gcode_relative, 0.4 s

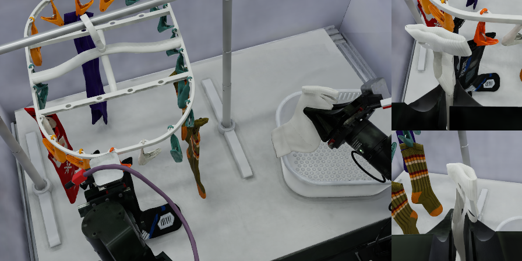R 256 -95 400, 94 34 6, 35 -93 -12, 4. L 197 341 414, 92 9 -37, 8 -100 -4, 4. Camera -130 296 1097, 51 -18 -84, -34 -94 0

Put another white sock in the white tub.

T1 G91 G1 X36.5 Y-92.8 Z-20.8 A4.2 B4.7 C-19.3 S0.0
T2 G91 G1 X-2.8 Y-74.4 Z13.8 A-1.7 B-2.2 C-16.7 S0.0
